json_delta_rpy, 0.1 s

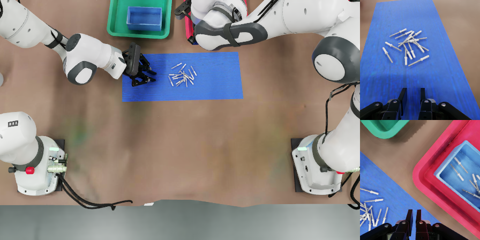R 431 -91 93, -2 -1 -100, 71 -70 -1, 9. L 313 104 17, -7 -69 -72, -99 11 0, 24. Camera -158 -23 1257, 23 1 -97, 0 -100 -1

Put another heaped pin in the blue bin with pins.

{"right": {"position": {"x": -6.8, "y": 3.6, "z": -2.0}, "rotation": {"roll": -0.2, "pitch": 0.0, "yaw": -0.7}}, "left": {"grip": 0.28}}
